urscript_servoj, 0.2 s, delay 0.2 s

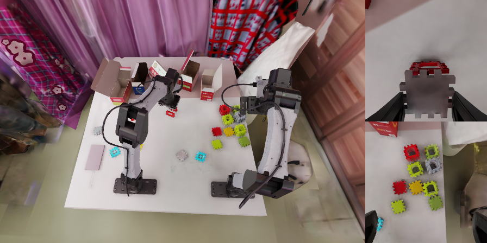R joints -12 78 98 -84 -5 -11, 278 -272 294, 44 1 -90, 2 -100 0, 98. L joints -20 116 96 -58 0 1, 411 84 86, 20 -7 -98, -34 -94 0, 50. Camera -140 3 944, 47 1 -88, 4 -100 0
servoj([-0.2064, 1.3618, 1.7030, -1.4622, -0.0929, -0.1996]) # right
rq_move(0) # right
servoj([-0.3446, 2.0267, 1.6718, -1.0094, -0.0027, 0.0088]) # left
rq_move(125) # left

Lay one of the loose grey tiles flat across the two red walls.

servoj([-0.3429, 2.0450, 1.6620, -1.0090, -0.0032, 0.0107]) # left
rq_move(134) # left
